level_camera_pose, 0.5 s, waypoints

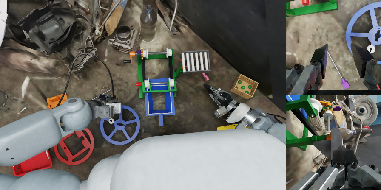R 275 981 262, -74 11 67, -2 -99 15, 0. L -127 981 182, 27 92 29, 0 31 -95, 36. Camera 1194, 0 98 22, 100 0 0
R569745316426511567498401515000 L468745296527592529500531405036

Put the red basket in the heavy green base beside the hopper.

R557750301429530563500410543000 L456743289521586545536536414036
